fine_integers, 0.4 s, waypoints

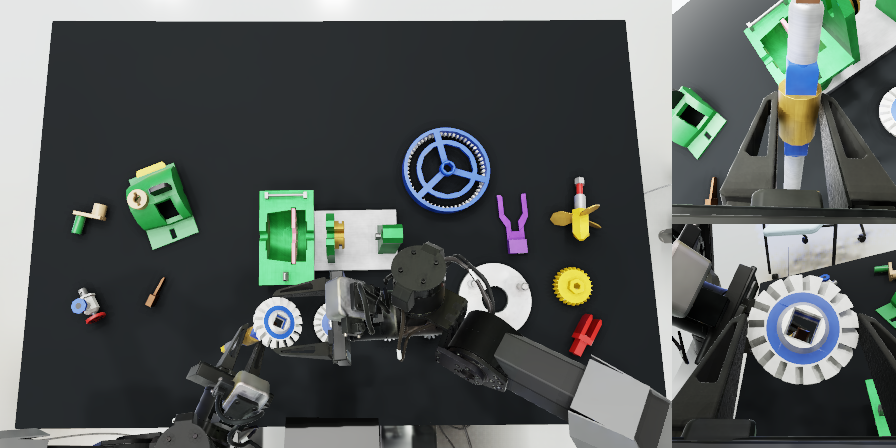R 280 71 294, -8 99 -12, 96 4 -29, 63. L 253 124 214, 84 -28 -46, -46 -81 -36, 22. Camera 325 3 853, 14 0 -99, 0 -100 0
27971,7074,29382,-13813,-11106,-8883,6341,25290,12416,21410,-24618,9535,-15981,2186

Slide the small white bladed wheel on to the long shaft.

27873,7331,28806,-13844,-11105,-8862,2211,25291,12415,21411,-24618,9527,-15986,0
